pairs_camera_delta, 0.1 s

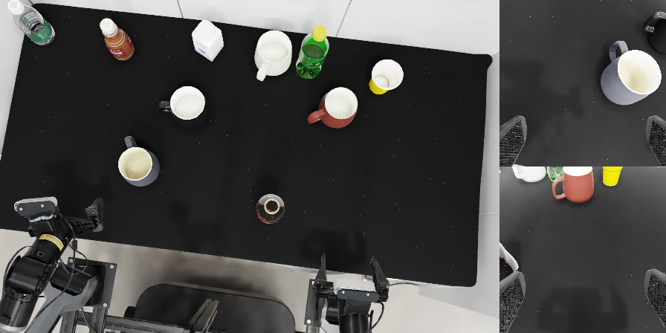R 210 202 1101, 5 -77 63, 100 7 -1, 100. L -372 86 1117, 10 -50 86, 97 -14 -19, 100. Camera 1299, 0 -15 -99

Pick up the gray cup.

L: position x=+22 y=-32 z=+11 rotation rx=-5.1 ry=-0.5 rz=-8.0
